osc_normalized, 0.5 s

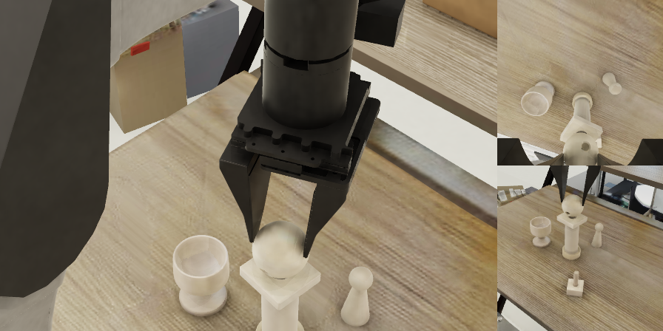R 286 42 145, -1 0 -100, 44 -90 -1, 36. Camera 7 -214 590, 49 51 -71, 72 -70 0

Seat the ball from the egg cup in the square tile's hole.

[0.006, 0.003, -0.031, 0.006, -0.001, -0.001, 0.32]
